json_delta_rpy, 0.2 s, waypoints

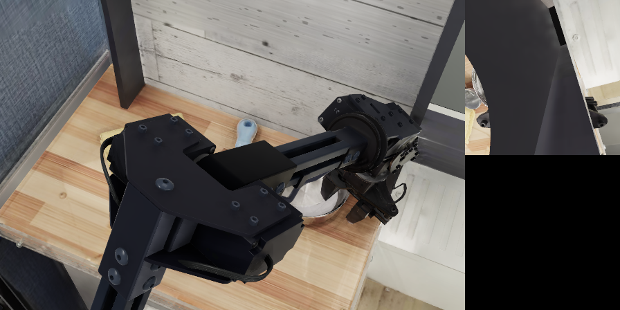R 360 -116 37, 8 15 -99, -39 -91 -17, 31. Camera 5 -133 617, 52 22 -83, 39 -92 0

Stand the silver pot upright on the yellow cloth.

{"arm": {"position": {"x": -1.0, "y": 8.6, "z": -17.7}, "rotation": {"roll": 1.0, "pitch": 1.0, "yaw": 0.7}, "grip": 0.52}}
